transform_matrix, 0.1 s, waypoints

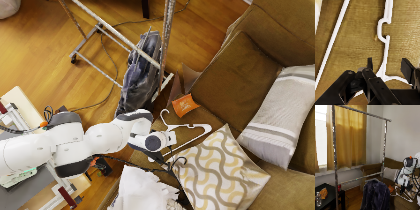R 565 -330 97, 16 -4 -99, -26 96 -9, 48. Camera 547 -291 1524, 7 9 -99, 79 -62 0
matrix: -0.951 -0.264 0.164 0.565 -0.274 0.961 -0.043 -0.330 -0.146 -0.086 -0.985 0.097; gripper: 0.048

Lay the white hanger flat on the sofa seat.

matrix: -0.947 -0.272 0.170 0.536 -0.282 0.958 -0.041 -0.325 -0.152 -0.087 -0.985 0.161; gripper: 0.064
